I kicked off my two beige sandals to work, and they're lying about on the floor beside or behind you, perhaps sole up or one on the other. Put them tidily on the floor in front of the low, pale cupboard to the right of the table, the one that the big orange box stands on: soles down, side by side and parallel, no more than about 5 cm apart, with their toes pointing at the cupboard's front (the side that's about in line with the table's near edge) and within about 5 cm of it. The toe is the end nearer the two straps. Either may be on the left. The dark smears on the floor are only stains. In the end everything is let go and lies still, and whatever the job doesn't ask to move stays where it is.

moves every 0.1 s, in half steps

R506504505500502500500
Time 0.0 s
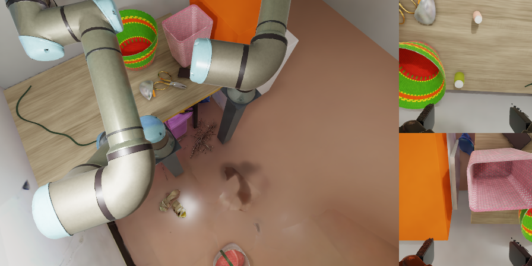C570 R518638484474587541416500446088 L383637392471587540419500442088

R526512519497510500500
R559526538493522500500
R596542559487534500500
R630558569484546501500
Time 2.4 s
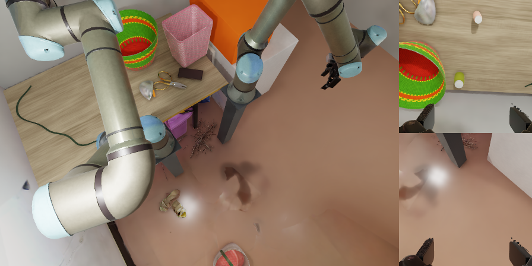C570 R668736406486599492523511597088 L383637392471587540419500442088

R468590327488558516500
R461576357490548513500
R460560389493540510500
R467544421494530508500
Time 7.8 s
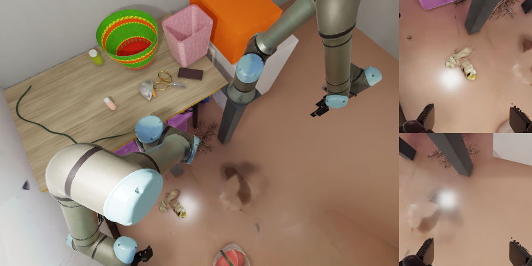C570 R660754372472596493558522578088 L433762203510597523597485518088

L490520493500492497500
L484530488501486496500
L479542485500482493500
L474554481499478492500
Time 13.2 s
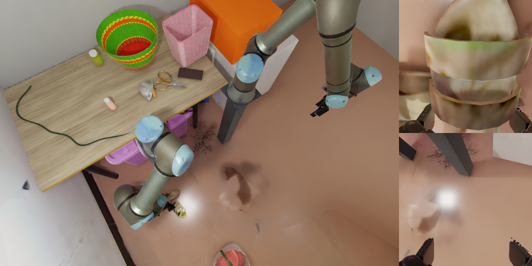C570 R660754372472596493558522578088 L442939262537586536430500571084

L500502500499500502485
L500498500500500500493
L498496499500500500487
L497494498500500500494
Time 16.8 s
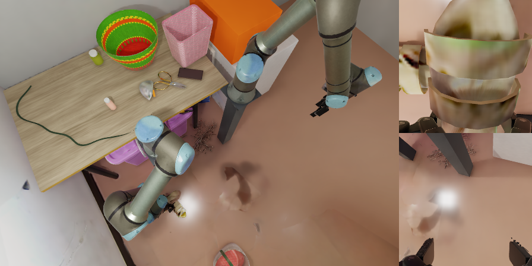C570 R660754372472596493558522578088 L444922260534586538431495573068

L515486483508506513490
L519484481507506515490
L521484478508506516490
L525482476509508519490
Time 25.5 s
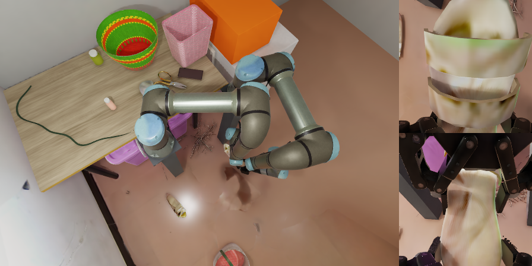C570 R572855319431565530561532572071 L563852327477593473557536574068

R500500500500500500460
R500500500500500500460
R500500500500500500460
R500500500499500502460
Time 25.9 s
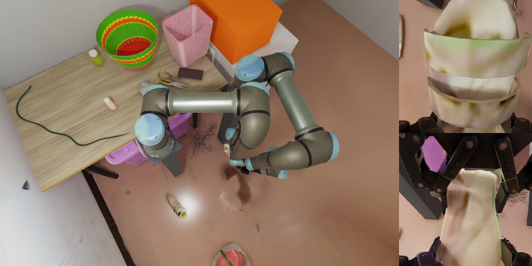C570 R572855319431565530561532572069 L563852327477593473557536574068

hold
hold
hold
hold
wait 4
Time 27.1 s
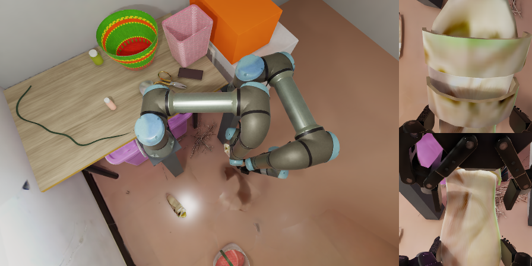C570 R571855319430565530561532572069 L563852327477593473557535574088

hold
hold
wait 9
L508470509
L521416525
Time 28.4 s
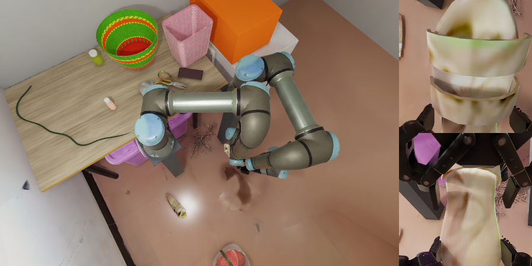C570 R572855319430565530561532572069 L564849328477593473557536574088

L526394532
L516430522
L504480508
hold
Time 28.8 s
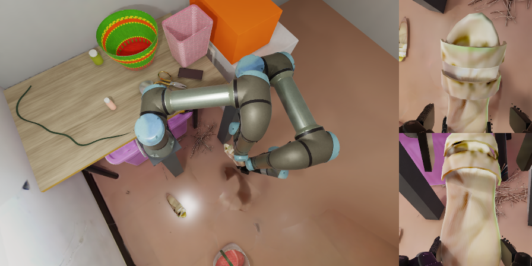C570 R572855319430565530561532572069 L567838331477593473557536574088

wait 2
R509508502500500497490
R537530507495502494490
R581562518490502490490
R625594536483504485490
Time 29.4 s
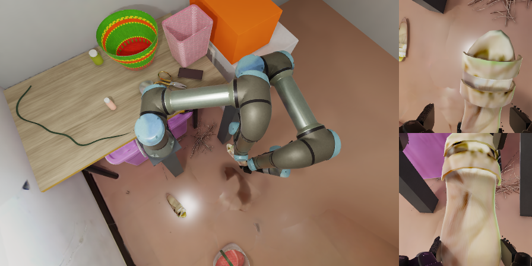C570 R581862321433569528563533570069 L566838331477593473557536574088

R660618559481504481490
R686638588482506477490
R701650621485506474490
R704654658487508470490
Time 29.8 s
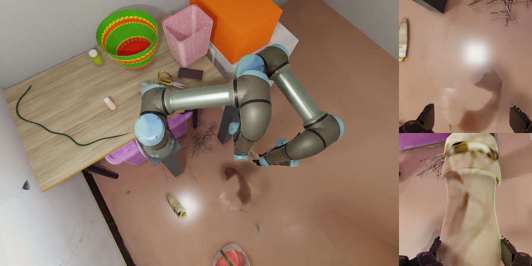C570 R615887338446581522571530564069 L566838331477593473557536574088

R694652695493508470490
R619594635497506480490
R601590652503506482490
R597594689506508482490
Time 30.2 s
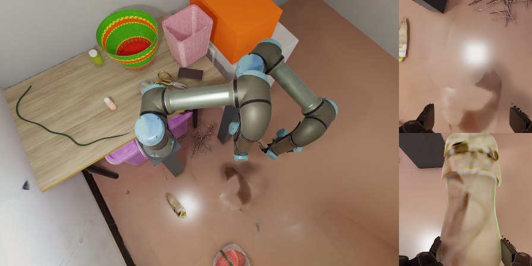C570 R640907367459588523577520560069 L566838331477593473557536574088

R584582666505506484490
R556568670508506486490
R543568688511506488490
R539584753517506487490
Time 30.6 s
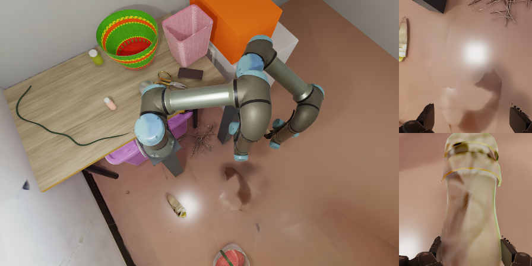C570 R651920398467590529581511558069 L566838331477593473557535574088

R509564723519506491490
R489548686516504495490
R482532639512502497490
R485518584507502500490
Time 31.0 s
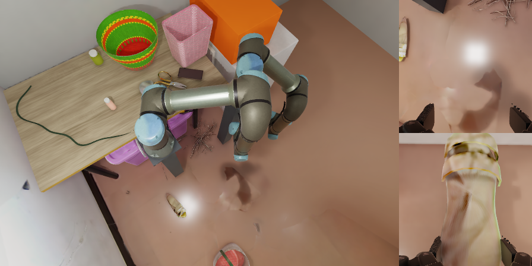C570 R650931436472588539582501557069 L566838331477593473557535574088

R494506535
R500502507
hold
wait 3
R499512502
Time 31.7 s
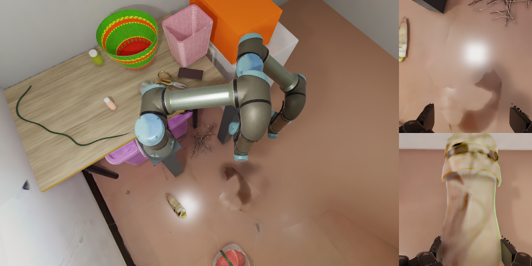C570 R650931438472587540583501556069 L566838331477593473557535574088

R499524502
R500522503
R498520503
R496522505
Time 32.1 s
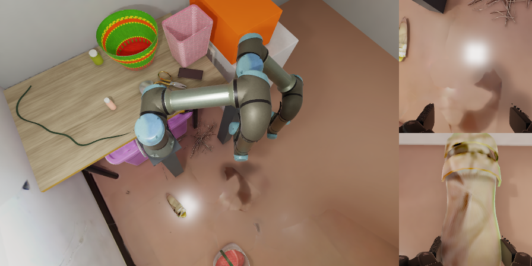C570 R650935439472587540583501556069 L566838331477593473557535574088

R494530508
R494528511
R492524511
R493518510
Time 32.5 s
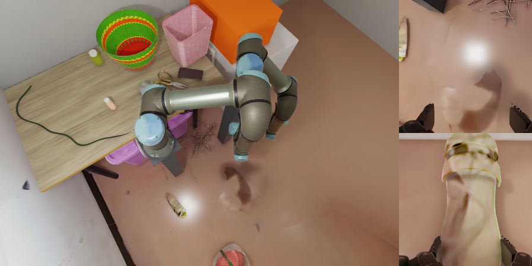C570 R649940440472587540583501556069 L566838331477593473557535574088

R495514506
R496510505
R498508503
R498506503
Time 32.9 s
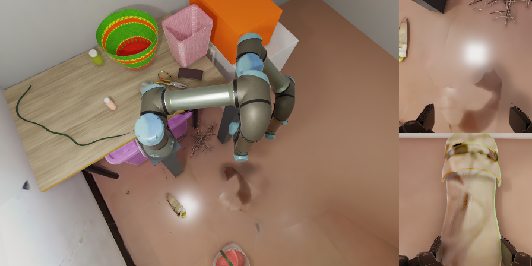C570 R648942441472587540583501556069 L566838331477593473557535574088

R500504503501498498519
R500502500500498500519
R500500500500500500519
R500500500500500500513
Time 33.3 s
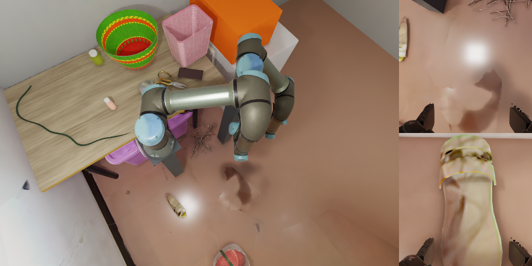C570 R648942442472587540583501556087 L566838331477593473557535574088

hold
hold
hold
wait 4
R505488494
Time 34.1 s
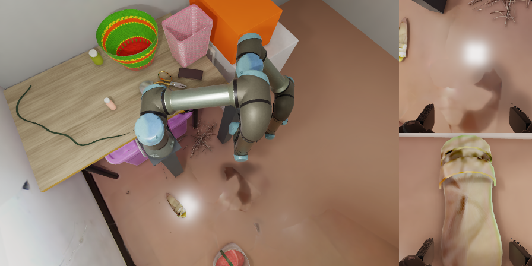C570 R648942442472587540582500557088 L566838331477593473557535574088

R506478489
R511470486
R513470485
R512480491
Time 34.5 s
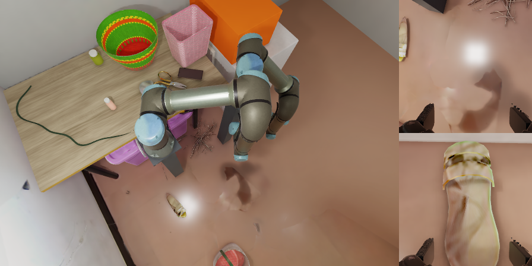C570 R649938439472587540582501557088 L566838331477593473557535574088

R510480490
R511478488
R510480490
R512480491
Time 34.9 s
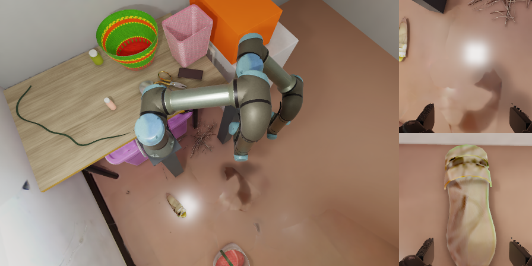C570 R650935438472587540582501557088 L566838331477593473557535574088

R510478490
R513470485
R513470485
R510480490
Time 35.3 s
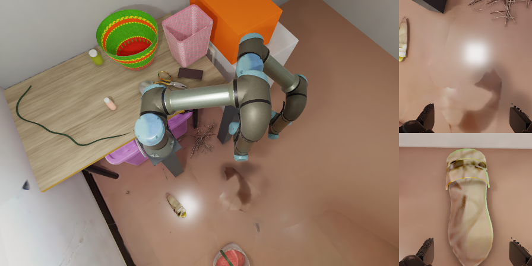C570 R651930436472587540582501557088 L566838331477593473557535574088

R506490495
R506498499
R503498500
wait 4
L500504493500504500500
L502512474500512497500
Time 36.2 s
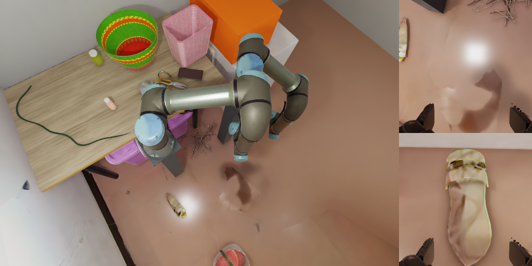C570 R652929435472587540582500557088 L567838330477594473558535573088

L502526444498526496500
L503540412495540494500
L496556385493552492500
L486568360492564491500
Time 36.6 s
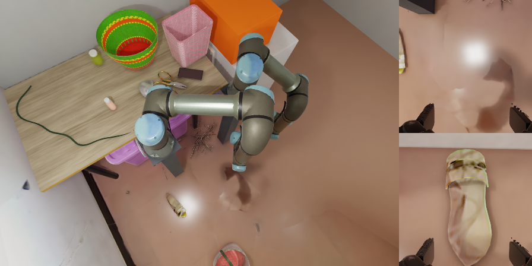C570 R652929435472587540582500557088 L566846314474594476577535554088

L472578340490574493500
L455588325489582492500
L432596316489590492500
L406604314486596492500
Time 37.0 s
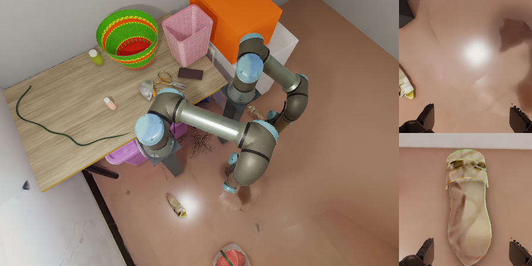C570 R652929435472587540582500557088 L557863283469594485595532505088

L382610316485604494500
L358614328482606494500
L337616340481610496500
L319616364481612499500
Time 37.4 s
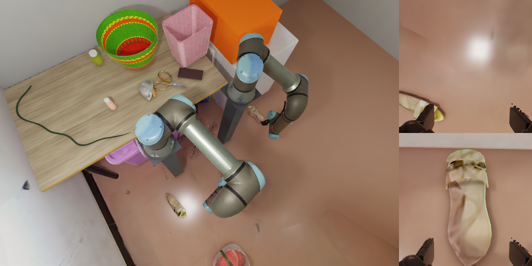C570 R652929435472587540582500557088 L531883252466594497576526441088

L308614390483612500500
L299612419482612501500
L300608447480610503500
L307602475482606504500
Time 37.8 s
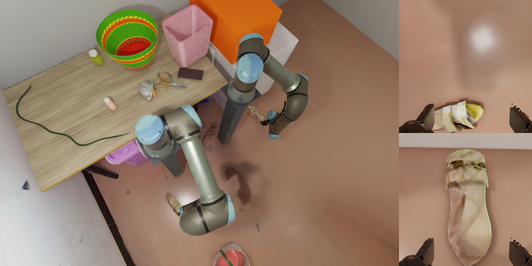C570 R652929435472587540582500557088 L495904238468594510519517403088

L318596497484602505500
L334588516485596507500
L353580531487590508500
L373570540490580507500
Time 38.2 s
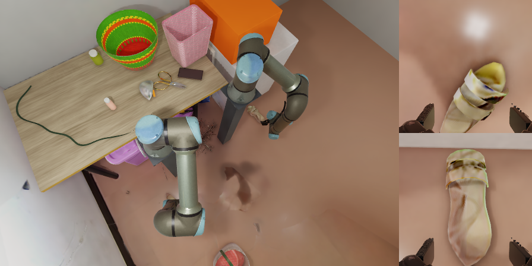C570 R652929435472587540582500557088 L466920241473594520459507409088

L394560546492572507500
L417548545492560507500
L437538541494550505500
L456528532495536504500
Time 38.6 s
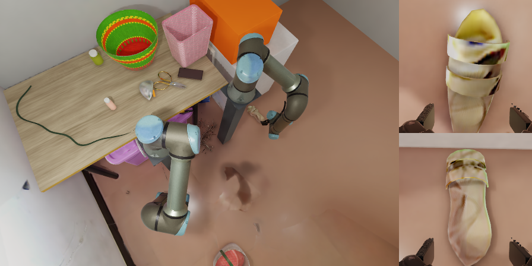C570 R652929435472587540582500557088 L451928249478594525429502430088

L473518520498522503500
L488508506499510502500
L496502499
hold
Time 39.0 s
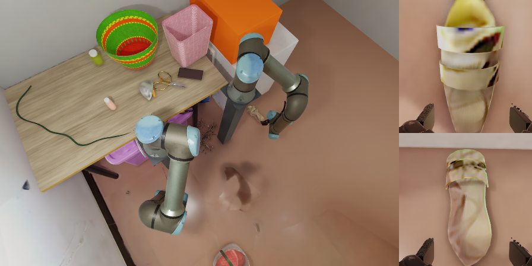C570 R652929435472587540582500557088 L449930250478594526424501435088

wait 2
L499510502
L496522505502498501500
L498520506
L497522508
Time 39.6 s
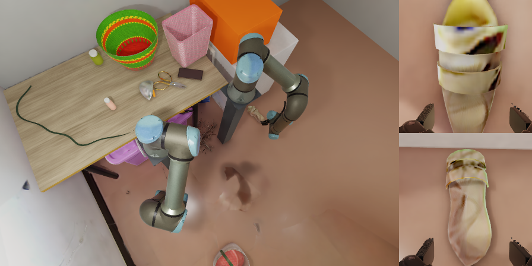C570 R652929435472587540582500557088 L449933251478594526425501434088

L497524508
L498520506
L497520508
L496522509502500501500
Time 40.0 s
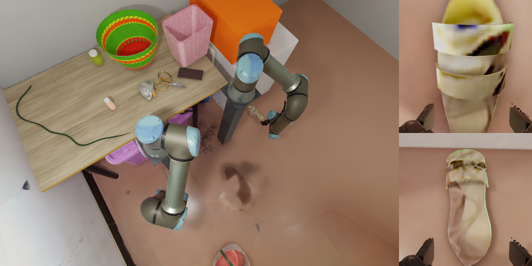C570 R652929435472587540582500557088 L448937252478594526425501434088

L493532510
L492530511
L493526510
L494520508
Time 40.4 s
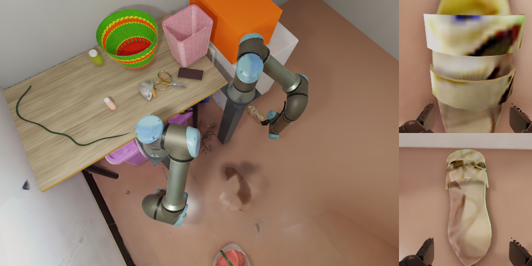C570 R652929435472587540582500557088 L447941253478594527425501434088

L495516506
L496514505
L498510506
L499506504
